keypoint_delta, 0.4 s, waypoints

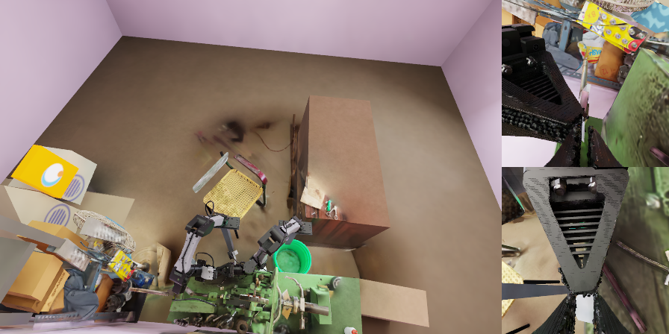R -205 1366 187, 64 75 14, -8 24 -97, 14. L -180 1379 190, -100 -1 0, -1 97 25, 8. Camera 1470, 0 85 52, 100 0 0

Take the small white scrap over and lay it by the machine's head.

R500500500500501496500499504 L500500500499492499499507503
